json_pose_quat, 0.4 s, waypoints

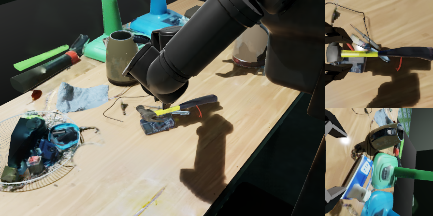R 453 -331 185, 76 21 -61, 27 -96 0, 107. L 369 28 79, 0 0 -100, -92 40 0, 49. Camera -204 769 766, 49 -63 -61, -79 -61 1
{"right": {"position": [0.453, -0.331, 0.185], "rotation": [0.058, -0.889, -0.123, -0.437], "gripper": 0.107}, "left": {"position": [0.369, 0.028, 0.079], "rotation": [0.002, -0.549, 0.836, 0.000], "gripper": 0.049}}

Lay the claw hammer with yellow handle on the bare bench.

{"left": {"position": [0.368, 0.029, 0.054], "rotation": [0.001, -0.550, 0.835, 0.002], "gripper": 0.048}}
